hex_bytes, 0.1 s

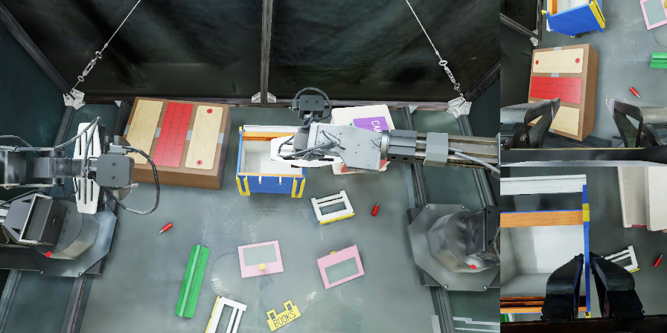R 115 647 314, 4 95 31, 100 -2 -7, 5. L -244 552 253, 43 83 36, -2 41 -91, 59. Camera 792, -1 91 42, 100 1 0

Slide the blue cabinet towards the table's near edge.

7CB80781D80B8027E5FFF800800800800800800000
